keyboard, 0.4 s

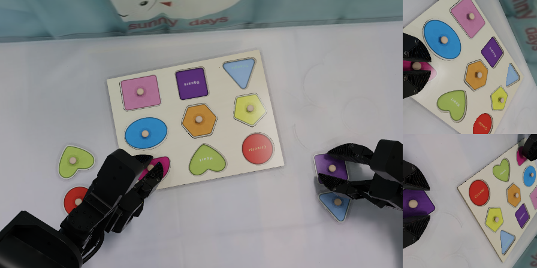R 234 927 107, -58 77 26, 41 0 91, 37. L -92 925 107, 38 76 52, 80 0 -59, 12. Camera 952, 0 98 18, 100 0 0

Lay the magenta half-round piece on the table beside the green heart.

R> r12 L> r10 w1 x10
